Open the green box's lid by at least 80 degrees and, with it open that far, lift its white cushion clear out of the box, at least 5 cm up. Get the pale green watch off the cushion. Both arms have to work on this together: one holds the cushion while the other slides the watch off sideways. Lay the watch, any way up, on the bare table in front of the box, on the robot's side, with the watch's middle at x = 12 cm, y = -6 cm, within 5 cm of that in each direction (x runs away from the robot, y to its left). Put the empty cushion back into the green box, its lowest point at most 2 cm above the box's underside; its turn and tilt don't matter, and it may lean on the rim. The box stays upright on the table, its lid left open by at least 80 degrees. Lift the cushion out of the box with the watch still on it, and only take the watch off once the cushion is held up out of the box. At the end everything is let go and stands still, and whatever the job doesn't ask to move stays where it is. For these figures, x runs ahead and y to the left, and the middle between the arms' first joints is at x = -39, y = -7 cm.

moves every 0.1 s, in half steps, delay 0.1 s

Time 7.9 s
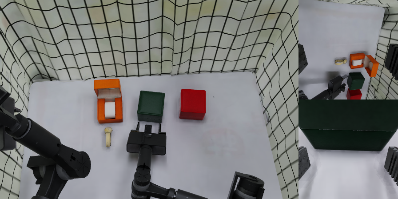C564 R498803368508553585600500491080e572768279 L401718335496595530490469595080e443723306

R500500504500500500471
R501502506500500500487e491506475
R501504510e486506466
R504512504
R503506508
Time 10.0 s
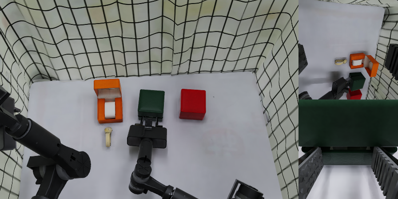C564 R499800374508553584600500491052e567768272 L401718335496595530490469595080e443723306

R500478516
R500478516
R502478514
R502476514
R500476516
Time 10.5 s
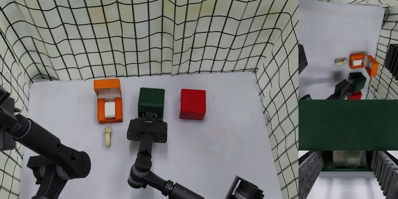C564 R499794377508553584600500491052e567766275 L401718335496595530490469595080e443723306

R500476516
R500476516
R502478518
R502478518
R502478518
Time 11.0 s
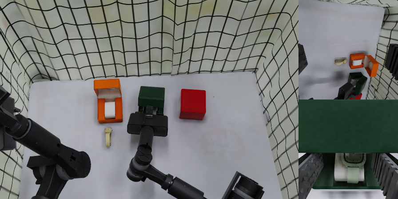C564 R499788382508553584600500491052e566764278 L401718335496595530490469595080e443723306

R502478520
R502480522
R502482522
R502484522
R501484524
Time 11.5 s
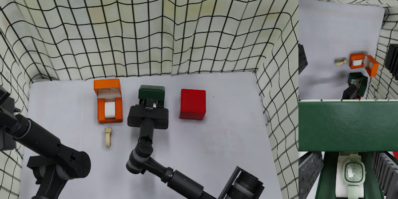C564 R500783387508553584600500491052e565762282 L401718335496595530490469595080e443723306

R501486524
R502488522
R502492516
R502492514
R502494516
